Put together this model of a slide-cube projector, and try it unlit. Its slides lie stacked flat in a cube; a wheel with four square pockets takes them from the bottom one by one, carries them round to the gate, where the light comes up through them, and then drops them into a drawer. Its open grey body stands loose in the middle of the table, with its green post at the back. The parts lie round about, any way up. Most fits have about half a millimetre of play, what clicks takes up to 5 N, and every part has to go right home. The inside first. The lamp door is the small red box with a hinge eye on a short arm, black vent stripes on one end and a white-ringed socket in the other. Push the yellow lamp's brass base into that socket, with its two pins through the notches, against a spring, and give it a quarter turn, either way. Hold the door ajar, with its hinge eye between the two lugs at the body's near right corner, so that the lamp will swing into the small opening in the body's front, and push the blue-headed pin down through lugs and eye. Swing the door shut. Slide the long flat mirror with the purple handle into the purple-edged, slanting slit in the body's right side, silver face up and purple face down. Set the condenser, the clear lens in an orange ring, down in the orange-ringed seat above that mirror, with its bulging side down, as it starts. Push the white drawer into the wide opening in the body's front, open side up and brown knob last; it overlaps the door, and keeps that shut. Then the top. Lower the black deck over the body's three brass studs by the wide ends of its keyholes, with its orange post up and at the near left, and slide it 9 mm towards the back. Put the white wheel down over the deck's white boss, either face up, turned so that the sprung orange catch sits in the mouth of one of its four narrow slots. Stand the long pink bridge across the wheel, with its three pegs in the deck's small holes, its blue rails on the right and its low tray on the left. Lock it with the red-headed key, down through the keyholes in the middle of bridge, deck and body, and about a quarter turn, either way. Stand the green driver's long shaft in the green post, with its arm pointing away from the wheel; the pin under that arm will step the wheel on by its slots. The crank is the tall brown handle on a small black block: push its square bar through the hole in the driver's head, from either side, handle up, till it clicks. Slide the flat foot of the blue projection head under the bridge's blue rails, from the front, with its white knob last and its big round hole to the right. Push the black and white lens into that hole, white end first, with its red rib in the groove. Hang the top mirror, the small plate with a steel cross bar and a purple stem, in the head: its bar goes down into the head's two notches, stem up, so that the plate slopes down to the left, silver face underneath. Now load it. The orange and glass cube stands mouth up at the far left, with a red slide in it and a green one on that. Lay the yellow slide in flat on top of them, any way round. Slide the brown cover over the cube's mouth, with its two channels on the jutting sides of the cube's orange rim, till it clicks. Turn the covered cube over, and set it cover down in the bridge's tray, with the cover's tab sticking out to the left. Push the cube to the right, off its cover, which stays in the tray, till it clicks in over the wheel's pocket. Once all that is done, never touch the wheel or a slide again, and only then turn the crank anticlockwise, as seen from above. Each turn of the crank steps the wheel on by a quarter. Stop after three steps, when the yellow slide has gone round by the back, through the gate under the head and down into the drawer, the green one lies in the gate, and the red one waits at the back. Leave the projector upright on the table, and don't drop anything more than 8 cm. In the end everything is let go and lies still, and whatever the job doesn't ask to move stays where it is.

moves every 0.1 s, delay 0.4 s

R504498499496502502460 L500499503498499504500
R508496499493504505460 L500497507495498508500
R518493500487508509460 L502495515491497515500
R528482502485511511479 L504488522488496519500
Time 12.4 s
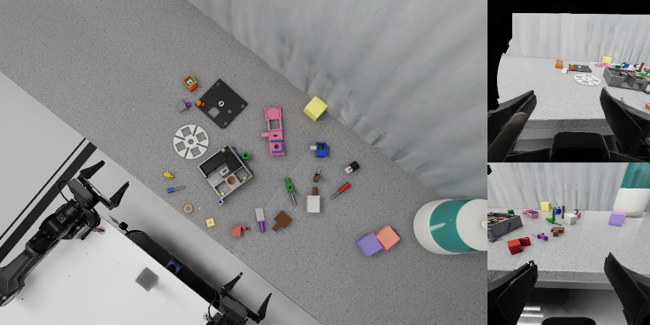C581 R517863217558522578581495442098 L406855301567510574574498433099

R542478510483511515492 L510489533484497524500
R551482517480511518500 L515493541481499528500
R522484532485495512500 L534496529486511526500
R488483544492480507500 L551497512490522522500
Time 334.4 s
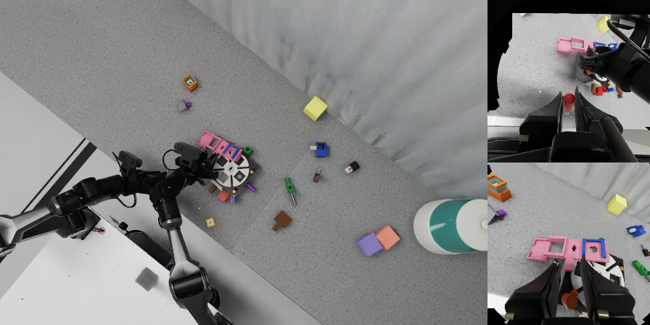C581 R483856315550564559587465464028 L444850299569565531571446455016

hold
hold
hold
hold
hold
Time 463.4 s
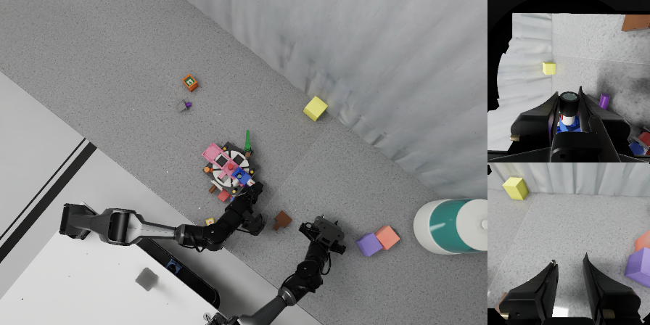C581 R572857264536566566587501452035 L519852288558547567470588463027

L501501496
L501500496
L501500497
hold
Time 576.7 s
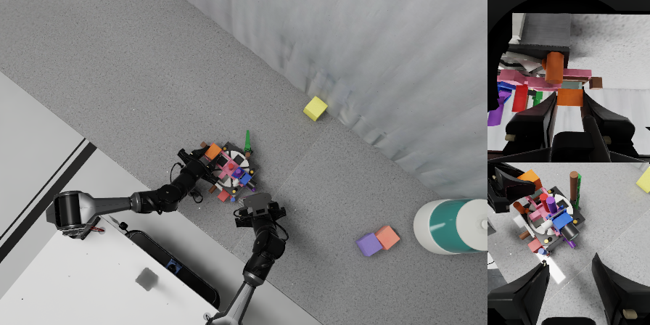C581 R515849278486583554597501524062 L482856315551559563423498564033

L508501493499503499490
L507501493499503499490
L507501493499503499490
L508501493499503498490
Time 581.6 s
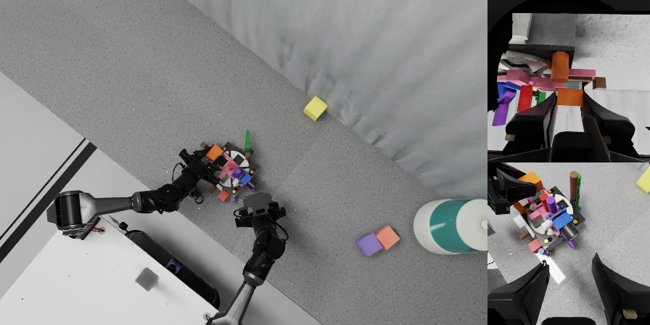C581 R515849278486583554597501524062 L484856313553561559426499567033

L497501499
L497501499
L497501499
L497501499
L497501500
L497501499
L498501500
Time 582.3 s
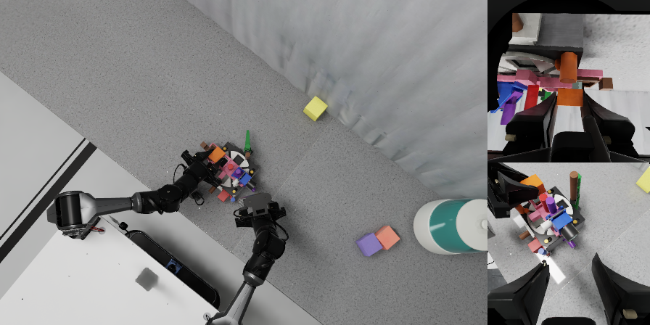C581 R515849278486583554597501524062 L485856312553561559426500568033

L498501500
L498501500
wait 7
L500500498
L501500496500498499490
L503500495
L504500494
L506500493500498500490
L508500492
L510500491
L511500490
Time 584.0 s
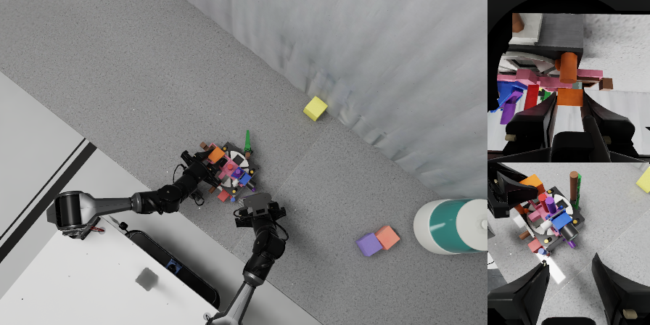C581 R515849278486583554597501524062 L484856312553561559425500567033

L512499489
L513499488
L514499488
L514499487499502497490
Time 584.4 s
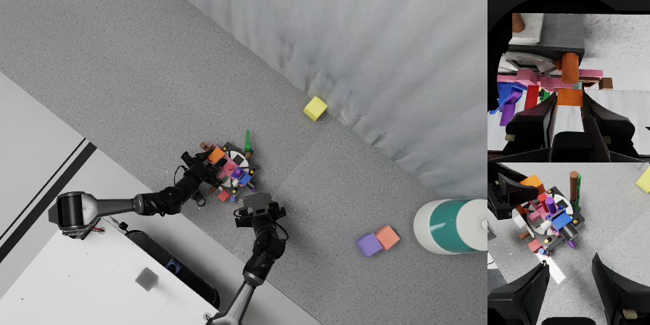C581 R515849278486583554597501524062 L484856312550561561424498565033

L514499487499502497490
L514499487499502497490
L513500487498503497490
L513500487498503497490
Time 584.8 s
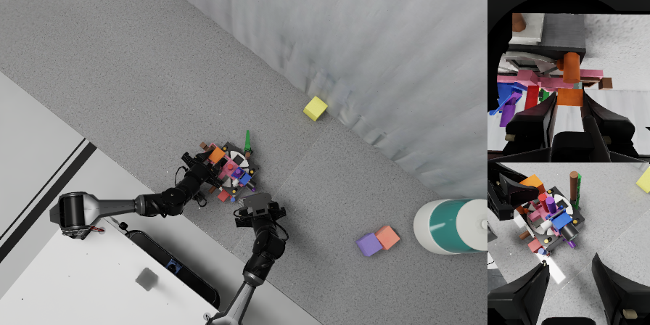C581 R515849278486583554597501524062 L485856312549561562423497563033

L514500487498503497490
L514499488499503497490
L513499488499503497490
L513499488499503497490
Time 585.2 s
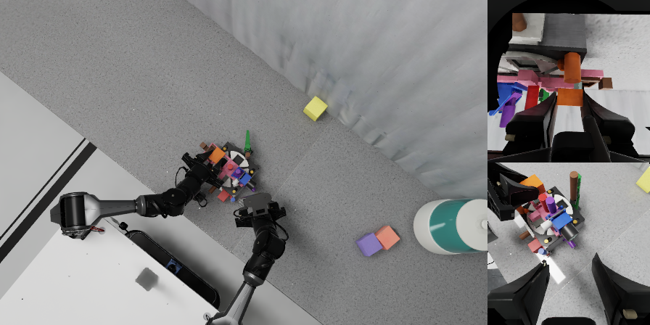C581 R515849278486583554597501524062 L485856312548561563422497563033

L513500487498503497490
L513500487498503497490
L513499487498503497490
L514499488499503497490
L514499488499503497490
L512499489498504496490
L511500490497504496490
L510500491497504495490
L509499492497505495490
L507500494497504495490
L503499497497503496490
L503499498497503496490
L502499499497502496490
L504499497497502496490
L505499496497501496490
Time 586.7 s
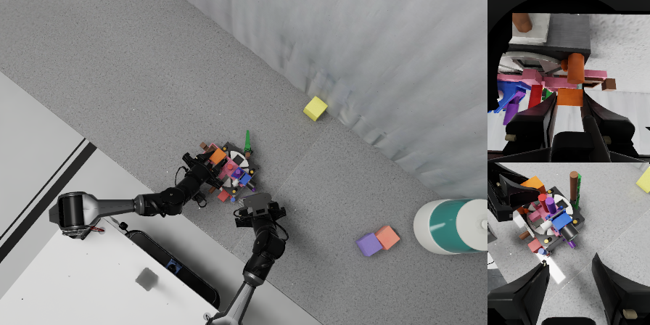C581 R515849278486583554597501524062 L485856311552561560424501565033

L507499495498500497490
L508499494498500497490
L509499493498500497490
L510499492
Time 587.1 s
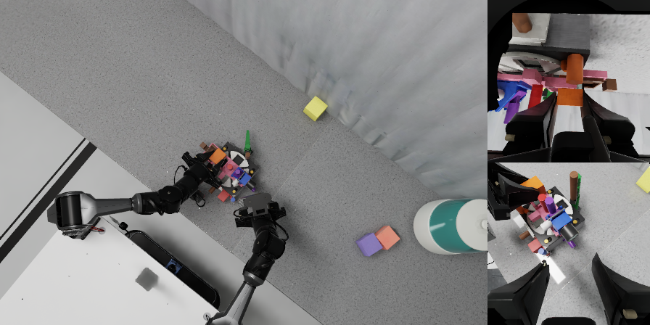C581 R515849278486583554597501524062 L485856311554561558426503567033

L511499492499499498490
L512499491
L511499491
L511499492499501497490
L510499492499501497490
L510499493498501497490
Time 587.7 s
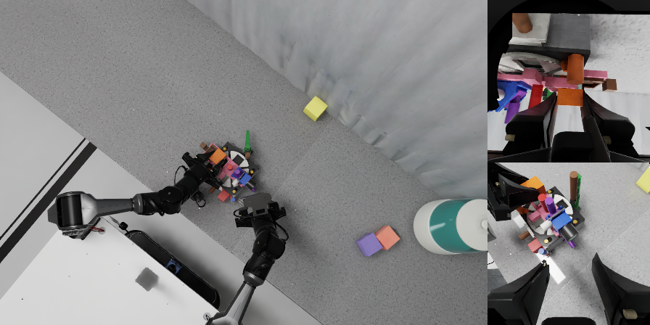C581 R515849278486583554597501524062 L486856311553561559425502566033

L510499492498501497490
L510499493498501497490
L508499495
L507499495
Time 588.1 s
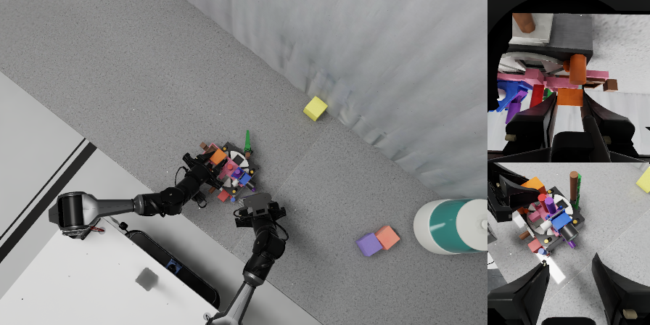C581 R515849278486583554597501524062 L486856311553561559424502565033

L506499496
L505499496
L505499496
L505499496
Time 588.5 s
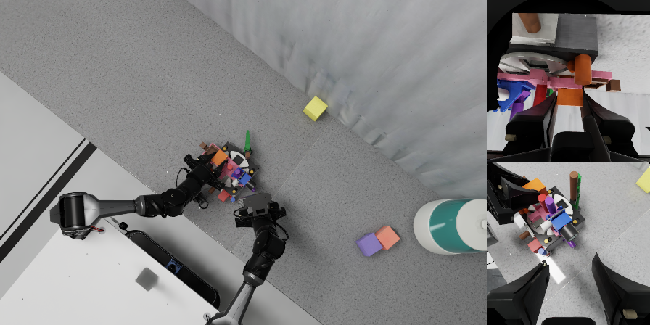C581 R515849278486583554597501524062 L487856310552561559424502565033

L505499496
L505499497
L505499497
L505499497
L505499497
L505499497
L506499495499502499490
L506498495
L505499495
L506499494
L506498494
L506499494
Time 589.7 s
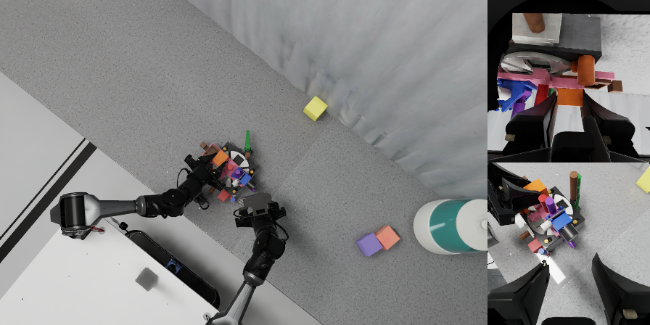C581 R515849278486583554597501524062 L487856309553561559424503565033

L506499494500503499490
L506499494500503499490
L506499494500503499490
L506499494500503499490
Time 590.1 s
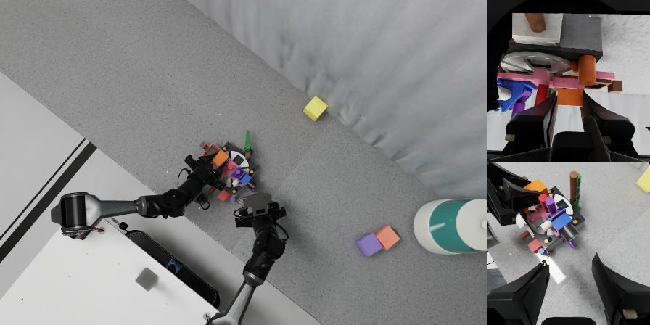C581 R515849278486583554597501524062 L487856309552561559423503564033

L506499494500503499490
L506499494500503499490
L506499494499503499490
L506499494499503499490
L506499494500503499490
L506498494500503499490
L506499494500503499490
L506499494500503499490
L506499494500503499490
L507498493500503500490
L508498492500504500490
L509498491500504500490
L509498491500504499490
L509498490500505499490
L510498490500505499490
L510498490500505499490
L510498490500505499490
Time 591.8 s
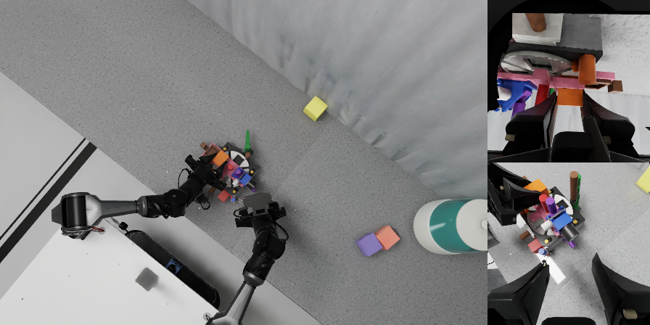C581 R515849278486583554597501524062 L488856309551562559423503564033

L509498490500505499490
L508499492500504499490
L508499492500504499490
L508498492500504499490
L508498492500504499490
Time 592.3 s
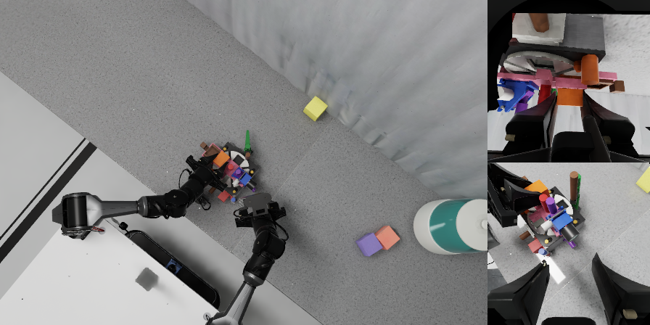C581 R515849278486583554597501524062 L488856309552562559423503564033

L508499492500504499490
L508498492500505499490
L508498492500505499490
L508499492500504499490
L508499492500505499490
L508498492500504499490
L505498494500503499490
L503499497
L502499499501501500490
L500499501
L498499503501499500490
L497500504
L498500503
L498500503
L498500503
L498500503
L498500503
L498500503
L498500503
L498500503
L498500503
L498500503
L498500503
L498500503
L498500503
L498500503501499501514
L498500503501499501507
L498500503501499501505
L495499506502500502500
L496499506502500502500
L496499506502500502500
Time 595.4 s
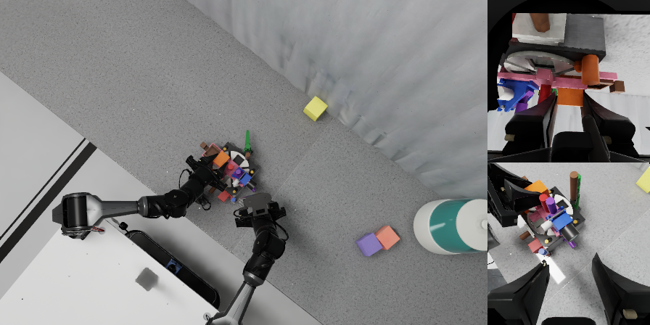C581 R515849278486583554597501524062 L489856308552562558423505564042

L496499505
L496499505
L496500505
L496499505
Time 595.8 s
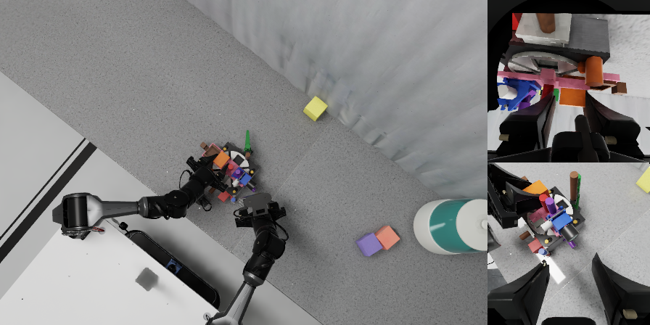C581 R515849278486583554597501524062 L489856308552562558423505564041

L496499505
L497499504
L497499504
L497499504
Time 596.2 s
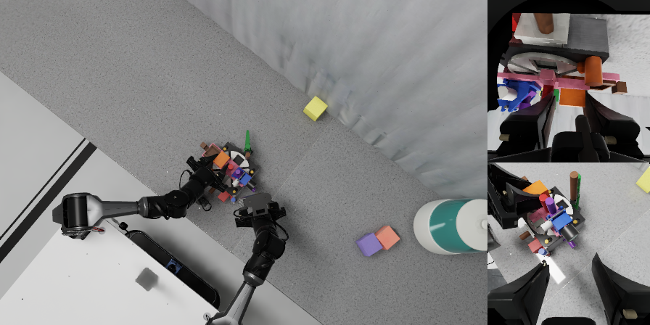C581 R515849278486583554597501524062 L489856308552562558424504565040

L497499504
L497499504
L497499503
L497499503
L497499503
L498499503
L498499502
L498499502
L499499502
hold
R500500500500500500475 L494493495
R500500500500500500475 L489486488
R500500500500501500486 L484484488493493497500
L482488489486486493500
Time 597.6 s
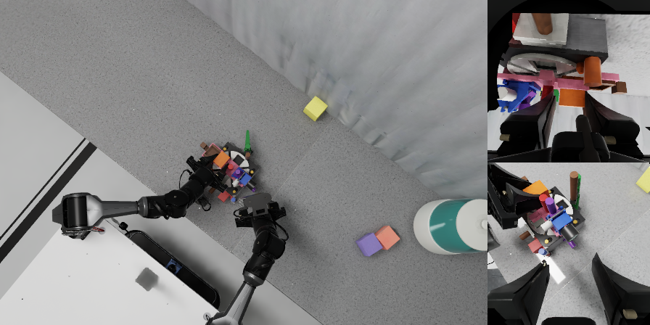C581 R515849278486583554597501524062 L489856308552562558424503565040

L483495493478479489500
L487498496474475485500
L491500497471473484500
L492501499470471483500
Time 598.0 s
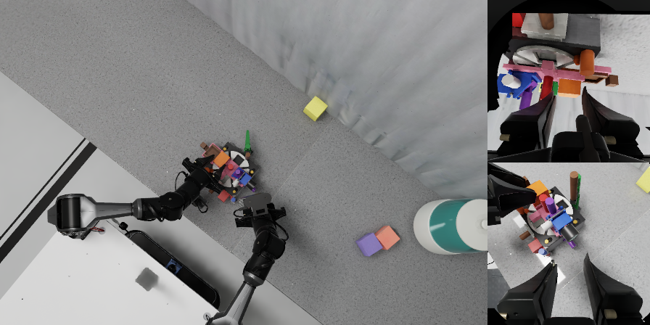C581 R515849278486583554597501524037 L484851306551563559420508560040

L492502500470471483500
L493503499470471483500
L494502498471471483500
L495500498471470482500
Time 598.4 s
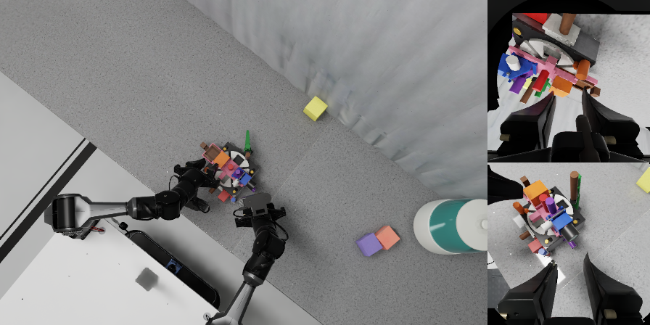C581 R515849278486583554597500524037 L480850305544572554410534528040

L496500497470470482500
L497500497470470482500
R499494507501503499500 L498500496470470481500
R498488514501505499500 L498499496470470481500
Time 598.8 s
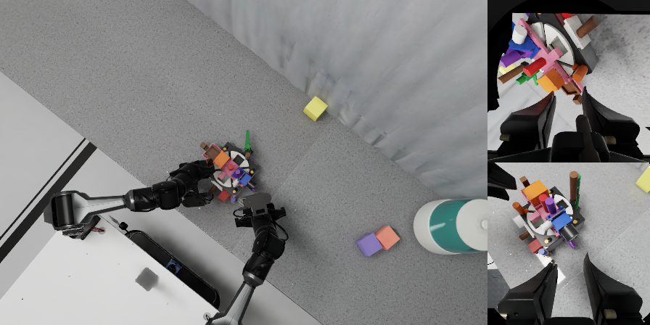C581 R515849278487583554597500523037 L476851306539580546415550485040

R496477528504511498500 L499499496470470481500
R494469539506516497500 L499500495469470481500
R492468552512521499500 L499502494468470482500
R491467562517524500500 L500502494468470481500
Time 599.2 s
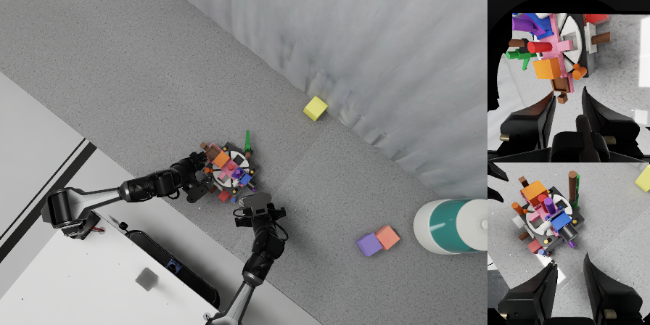C581 R515848279489583555598500521037 L473850307539585535436553443040

R492476563520522501500 L502501495468470481500
R494484560522519502500 L504500495468469480500
R501496545516512501500 L506498496471473481500
R506502532511506499500 L508497497475476482500
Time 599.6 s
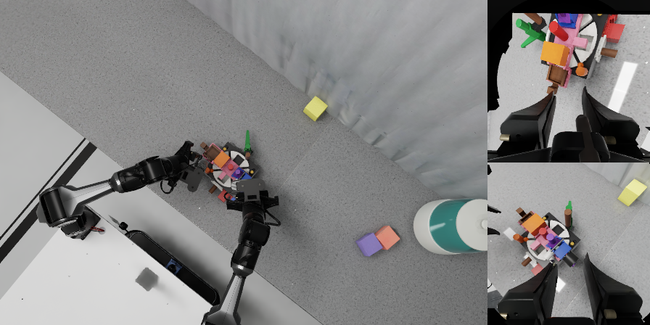C581 R510839293501578563600498502037 L469849308542588524469539413040

R508499518507502497500 L510496497480481485500
R508492510506501496500 L511495497483485487500
R507488506506501495500 L512496497488490490500
R506487505505500495500 L513497497492494491500
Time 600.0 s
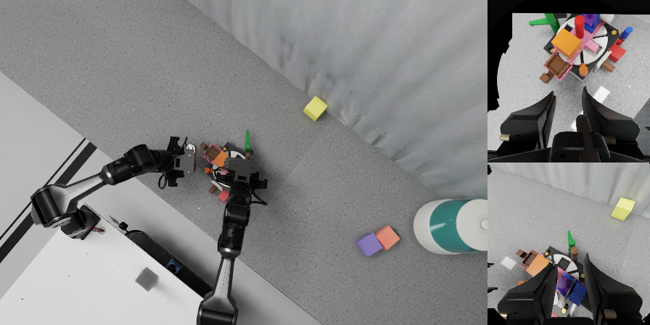C581 R507841308509569572599503485037 L466849308548586514502515401040

R506487505505500495500 L514497497494496492500
R506486505505500496500 L514498497495497493500
R505487504504500496500 L514497497495497493500
R503489503503500497500 L514498497495497493500
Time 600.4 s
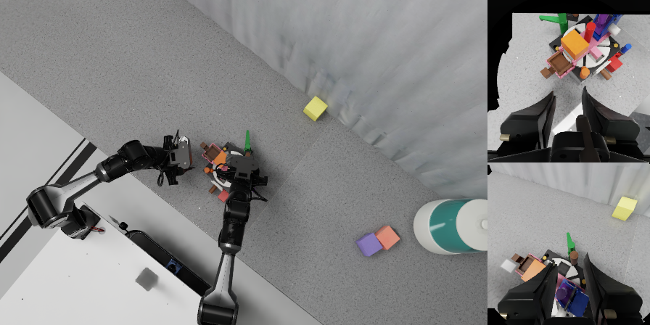C581 R508842310509569572599503484037 L465849309551585512513506401040

R502491502503500498500 L511498497495498494500
R500493501 L508500498496499497500
R500496500 L505502499
L503502500
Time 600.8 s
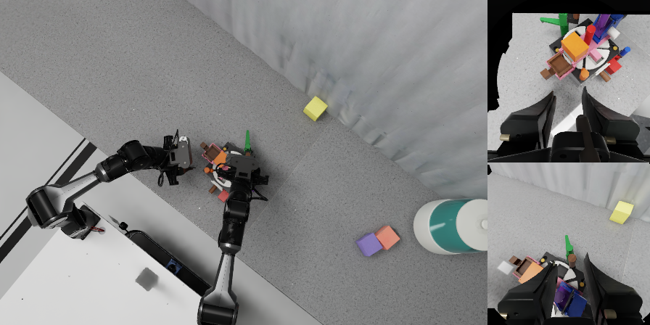C581 R509841311512567574599500484037 L467848308554584511515504401040

hold
L501498500
L501497500
L501498501
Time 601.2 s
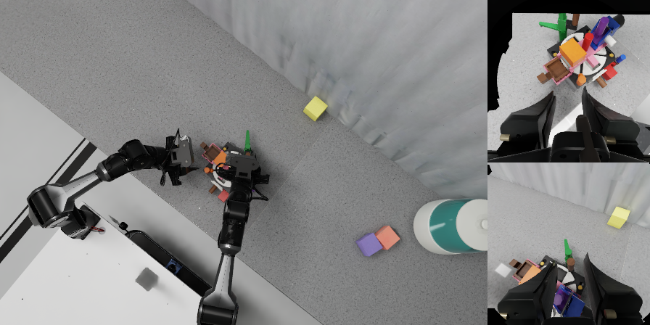C581 R509838311512565575599500484037 L468849308555583509516500401040

L500498500
hold
hold
hold
hold
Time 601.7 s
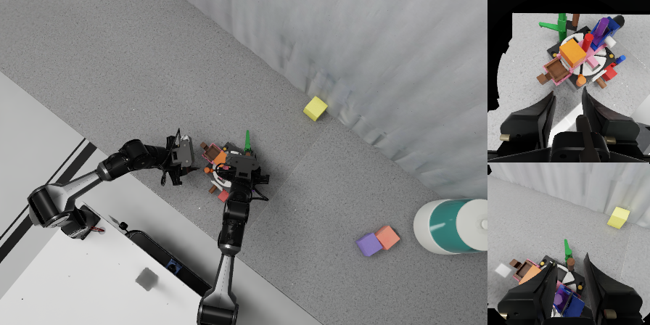C581 R509839311512565575599500484037 L469848308556583509516500401040

R500504503
R501509506
R501514508
R502519510499500501500
R501520509
R501517508
R501513506
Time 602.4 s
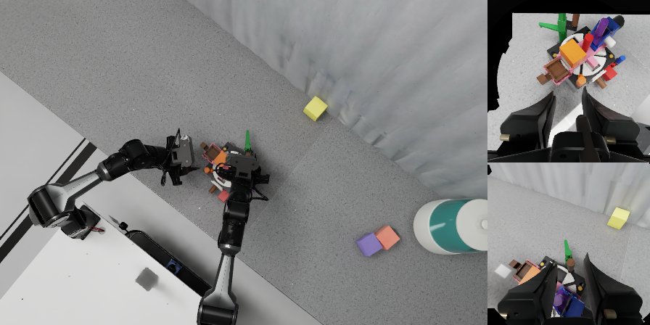C581 R510839312512564576599499484037 L469848308556582509516500401040

R500511505
R500508504
R500507502
R500505502
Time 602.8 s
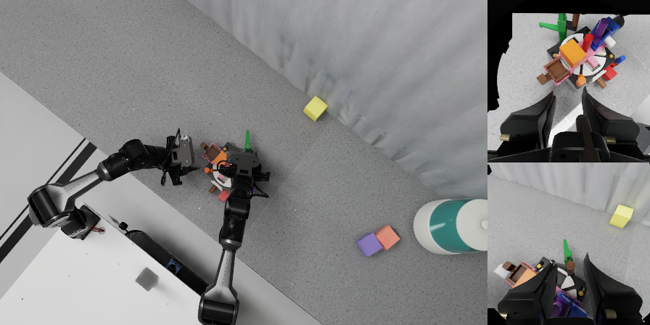C581 R510844314512564575599500484037 L469848308556582509516500401040

R500504502
R500504501
R500504501
R500503501
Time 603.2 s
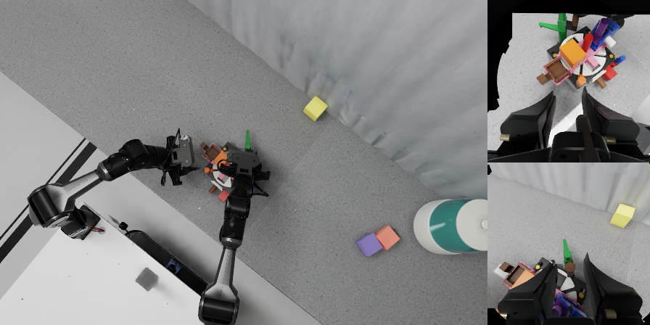C581 R510845315512564575599500484037 L469848308556582509516500401040

R500502501
hold
hold
hold
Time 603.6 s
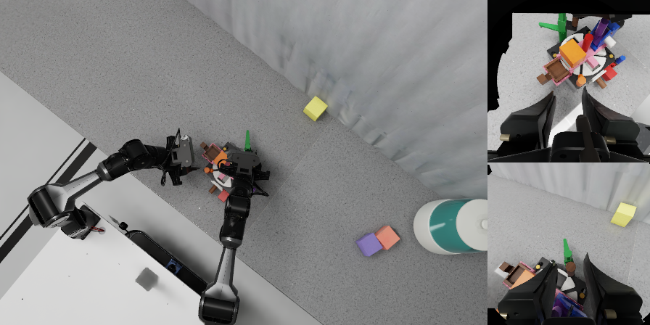C581 R510846315512565575599500484037 L469848308556582509516500401040

hold
R500499500500500500464
R500499500500500500464
R500499500500500500479
R500499500500500500488
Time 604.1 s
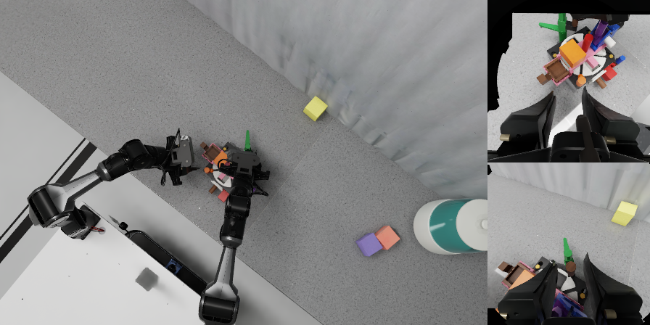C581 R510846315512565575599500484037 L469848308556582509516500401040

R500499500500500500488
R500499500500500500488
hold
hold
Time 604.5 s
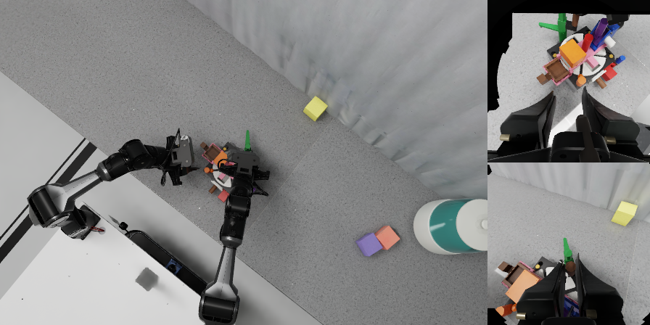C581 R510846315512565575599500484013 L469848308556582509516500401040

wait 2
R505499500
R510499501
R513500502
R513499504
R512499507
R511499509
R509499511
R507499512
